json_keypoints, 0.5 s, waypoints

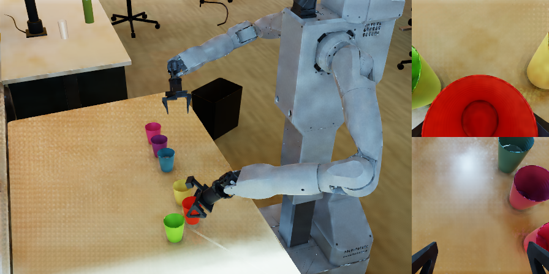R 509 -322 157, 12 69 -71, 99 -17 0, 89. L 605 241 74, 61 -34 -72, -50 -87 -2, 74. Base. Head 0 55. Camera 949 1523 1306, -25 -79 -56, -95 30 0
{"right": {"points": [495.3, -405.4, 241.9, 455.5, -312.9, 156.7, 563.4, -331.5, 156.6]}, "left": {"points": [531.4, 281.5, 159.6, 581.2, 199.9, 73.1, 628.2, 281.5, 74.5]}, "base": [0.0, 0.0, 0.000], "head": [-0.001, 0.967]}

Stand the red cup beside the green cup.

{"right": {"points": [495.3, -405.2, 241.9, 455.3, -312.7, 156.6, 563.7, -331.3, 156.6]}, "left": {"points": [532.3, 278.1, 147.1, 578.9, 188.8, 61.8, 633.5, 284.0, 62.6]}}
